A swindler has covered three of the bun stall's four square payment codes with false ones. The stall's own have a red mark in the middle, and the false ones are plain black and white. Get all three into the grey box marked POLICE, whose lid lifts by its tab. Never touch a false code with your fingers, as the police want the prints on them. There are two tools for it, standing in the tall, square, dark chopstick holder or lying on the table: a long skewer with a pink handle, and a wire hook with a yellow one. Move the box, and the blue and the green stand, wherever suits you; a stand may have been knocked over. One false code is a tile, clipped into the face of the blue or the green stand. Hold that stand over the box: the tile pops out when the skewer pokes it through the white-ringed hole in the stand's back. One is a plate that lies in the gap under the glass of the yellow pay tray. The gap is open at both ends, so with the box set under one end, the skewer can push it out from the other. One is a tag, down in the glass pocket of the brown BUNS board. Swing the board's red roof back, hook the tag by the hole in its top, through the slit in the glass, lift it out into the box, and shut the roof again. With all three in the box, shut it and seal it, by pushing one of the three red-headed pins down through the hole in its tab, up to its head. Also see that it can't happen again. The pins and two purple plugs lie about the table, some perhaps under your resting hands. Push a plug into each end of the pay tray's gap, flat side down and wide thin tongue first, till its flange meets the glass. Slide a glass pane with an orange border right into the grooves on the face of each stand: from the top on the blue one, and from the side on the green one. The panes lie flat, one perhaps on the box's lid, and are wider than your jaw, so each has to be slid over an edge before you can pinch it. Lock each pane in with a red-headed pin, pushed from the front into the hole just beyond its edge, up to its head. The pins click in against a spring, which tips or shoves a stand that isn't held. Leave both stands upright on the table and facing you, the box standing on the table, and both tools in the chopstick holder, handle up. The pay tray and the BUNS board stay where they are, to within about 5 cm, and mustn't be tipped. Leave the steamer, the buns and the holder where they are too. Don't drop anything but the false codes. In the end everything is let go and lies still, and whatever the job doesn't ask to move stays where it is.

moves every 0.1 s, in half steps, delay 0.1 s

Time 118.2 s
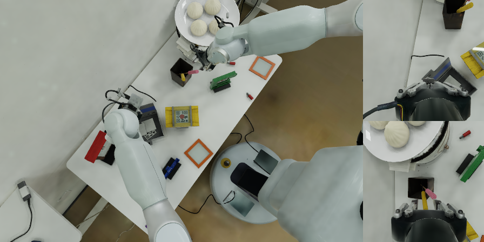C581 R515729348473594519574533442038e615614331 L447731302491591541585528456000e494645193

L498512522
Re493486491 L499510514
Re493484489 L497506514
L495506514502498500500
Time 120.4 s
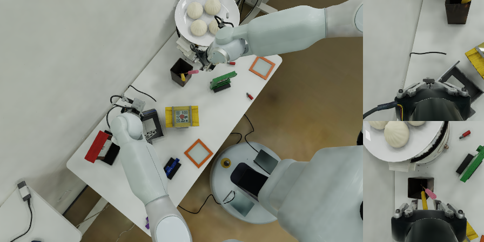C581 R515729348473594519574533442038e614612330 L447743299489590542586530458000e493650190

L528516436
L528524436
L526528436
L524534438
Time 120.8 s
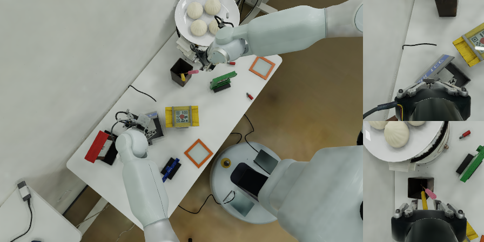C581 R515729348473594519574533442038e614612330 L451746288489590542586530458000e492650178

L524542440
L523550446
L523554450
L520558456
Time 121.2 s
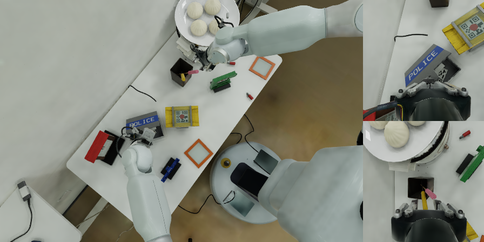C581 R515729348473594519574533442038e614612330 L454755275489590542585530458000e492653167

L518562458
L518566464
L515568465
L512564475
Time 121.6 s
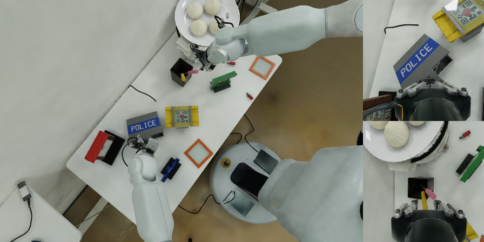C581 R515729348473594519574533442038e614612330 L456766269489590542585530458000e492657163

L508558483
L503554488
L501552488
L501534490
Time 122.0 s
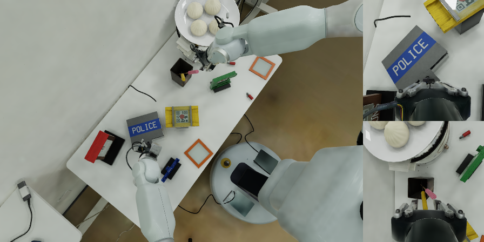C581 R515729348473594519574533442038e614612330 L458777266490590542585530457000e492661163

L501514494
hold
L501484494
L503468486
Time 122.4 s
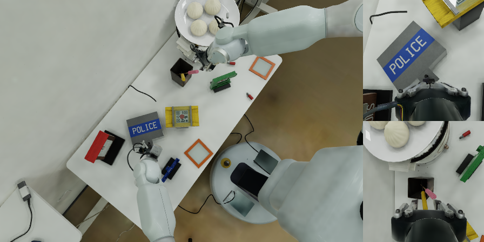C581 R515729348473594519574533442038e614612330 L458780264490590542586529457000e493663163

L504454480
L508450479
L507470489
L504490498
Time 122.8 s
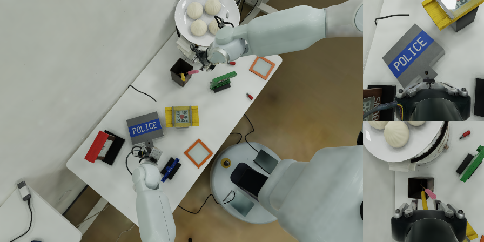C581 R515729348473594519574533442038e614612330 L459772261490590542586530458000e493659157

L504500498
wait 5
R502500496490502503505 L494496483506490503530
R505500494479502506505 L487490467510482503530
R506498499471506509500 L485488448514474499523
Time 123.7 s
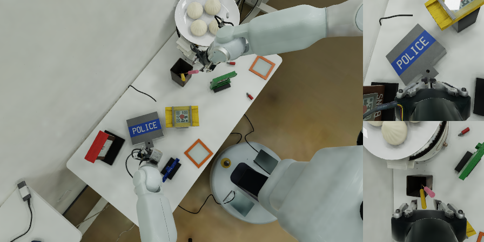C581 R515729346472595514574531441040e616613331 L458771258486589544587532462015e494658153

R508498497465508511500 L481480446518470500506
R508498497463508511500 L482482436518470500500
R508500499463506511500 L488484437520470500500
R508502499463506511500 L494486437520468498500
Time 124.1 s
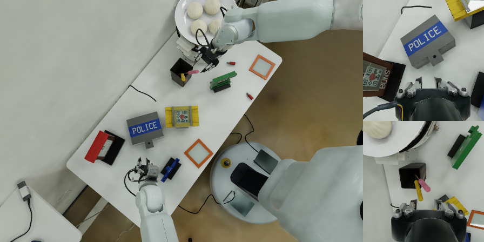C581 R516728344465593491571520432042e623618335 L453767246475583550592536487029e500659137

R508502499463508509500 L498488436518468498500
R508502499463508509500 L506488436518470500500
R508502499463506511500 L512492435520470500500
R510504499463506511500 L520496434520470500500
